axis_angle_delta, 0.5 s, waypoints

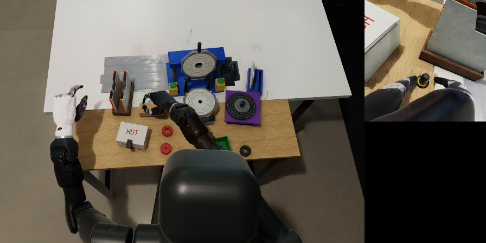R 527 212 53, -6 74 -67, 92 30 24, 25, tips -19 84 181, -20 129 191, -27 87 128, -44 92 126, -64 97 121. L 479 395 240, 83 -36 -44, 54 26 80, 31, tips -2 102 164, -4 156 169, 13 111 115, 30 104 112, 46 110 111. Camera -16 42 1180, 40 1 -92, 5 -100 1

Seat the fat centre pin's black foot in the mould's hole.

right position: -0.1 0.1 0.0; rotation: 0.55 -0.62 -0.56 0.3; gripper: 0.0; thumb: 0.0 0.4 -0.2; index: 0.0 -0.5 -0.1
left position: 0.0 0.0 0.1; rotation: -0.20 -0.01 -0.98 0.3; gripper: 3.5; thumb: 0.0 0.0 0.0; index: 0.0 0.0 0.0
